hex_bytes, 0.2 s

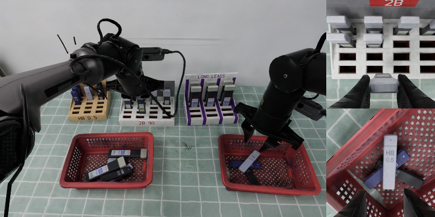R 213 437 299, 0 100 6, 72 4 -70, 31. L -73 422 446, 3 91 42, 100 -2 -3, 21. Camera 553, -1 73 68, 100 2 0

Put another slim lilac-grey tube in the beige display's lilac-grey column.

7FA80A8907E8809802B117F37FD82A7F87FD806F7C
